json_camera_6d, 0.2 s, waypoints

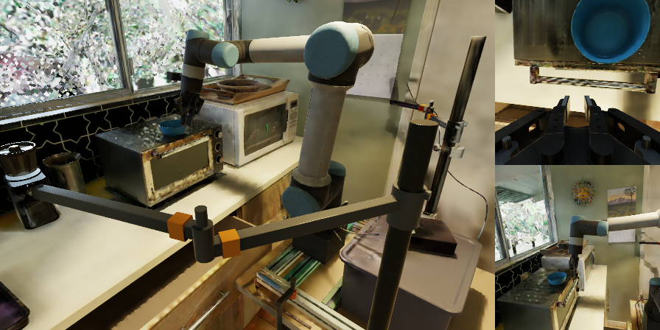R -220 -161 1071, -20 92 34, 55 -18 81, 22. Camera 642, 0 -91 -42
{"arm": {"position": [-0.220, -0.161, 1.071], "rotation": [-0.810, -0.349, 0.472, 0.553, -0.182, 0.813], "gripper": 0.022}}

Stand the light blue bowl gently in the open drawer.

{"arm": {"position": [-0.249, -0.218, 1.209], "rotation": [-0.735, -0.463, 0.495, 0.578, -0.046, 0.815], "gripper": 0.022}}
